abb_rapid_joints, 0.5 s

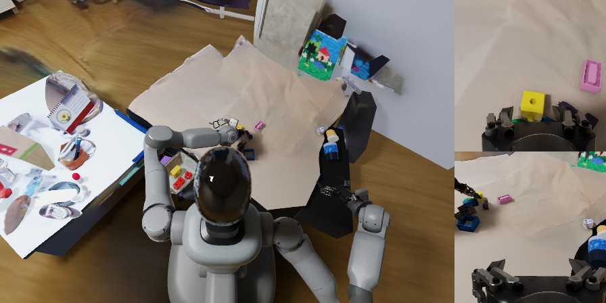R joints -132 51 111 121 51 -34 -50, 299 -472 205, 75 28 -60, 35 -94 1, 97. L joints 154 74 -98 -78 -125 12 -44, 667 -50 30, 63 -18 -75, -27 -96 0, 61. Camera -181 -7 1301, 48 1 -88, 6 -100 2
T_ROB_R: MoveAbsJ [-132.5,50.9,110.7,121.3,50.8,-34.4,-50.1], vmax, fine, tool0;
T_ROB_R: g_MoveTo 96.6;
T_ROB_L: MoveAbsJ [153.8,73.7,-98.4,-78.1,-125.0,12.2,-44.1], vmax, fine, tool0;
T_ROB_L: g_MoveTo 61.5;

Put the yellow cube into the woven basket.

T_ROB_L: MoveAbsJ [153.6,76.0,-96.7,-74.6,-127.0,12.0,-42.9], vmax, fine, tool0;
T_ROB_L: g_MoveTo 62.0;
